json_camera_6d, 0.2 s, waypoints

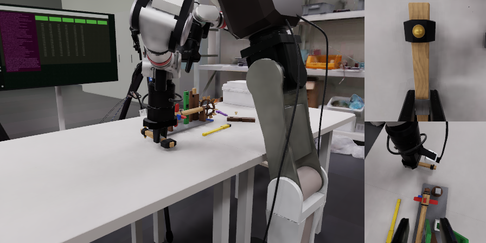R -1 -206 1149, -26 94 -24, -86 -11 49, 42. L -75 58 986, -6 95 30, 74 -16 65, 18. Camera 316, 0 -97 -24
{"right": {"position": [-0.001, -0.206, 1.149], "rotation": [-0.433, -0.337, -0.836, -0.864, -0.110, 0.491], "gripper": 0.042}, "left": {"position": [-0.075, 0.058, 0.986], "rotation": [-0.669, -0.262, 0.695, 0.741, -0.160, 0.652], "gripper": 0.018}}

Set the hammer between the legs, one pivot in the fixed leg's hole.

{"right": {"position": [-0.001, -0.206, 1.149], "rotation": [-0.433, -0.336, -0.837, -0.864, -0.109, 0.491], "gripper": 0.042}, "left": {"position": [-0.076, 0.028, 0.978], "rotation": [-0.670, -0.262, 0.695, 0.740, -0.160, 0.653], "gripper": 0.006}}
